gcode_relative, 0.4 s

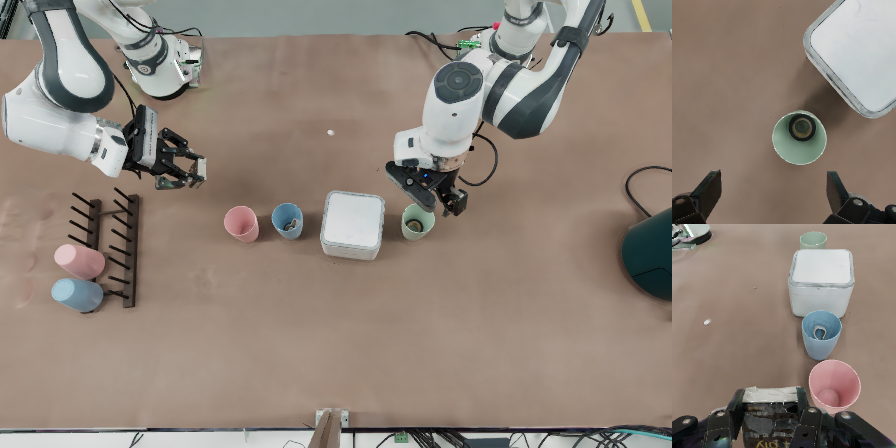R 436 -296 240, -10 67 -74, 100 6 -8, 43. L 517 234 232, 11 9 -99, -75 -65 -14, 84. Camera 873 34 1054, -35 -1 -94, 0 100 -2

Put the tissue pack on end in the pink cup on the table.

T1 G91 G1 X26.0 Y28.3 Z-8.6 A9.5 B-0.8 C2.7 S3.1
T2 G91 G1 X0.0 Y0.0 Z0.0 A0.0 B0.0 C0.0 S84.6
